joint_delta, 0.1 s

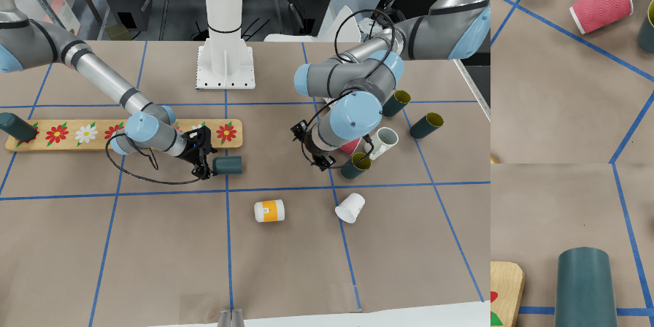R joints 38 -50 67 -29 127 -7, 513 -47 59, 0 59 -81, 100 -1 0, 88. L joints -53 -135 -89 -64 -135 -161, 546 232 199, -26 1 -97, 82 53 -21, 88. Camera 856 3 810, -41 7 -91, 6 100 5

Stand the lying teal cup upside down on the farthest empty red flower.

R489520459523488504499 L500500500500500500499
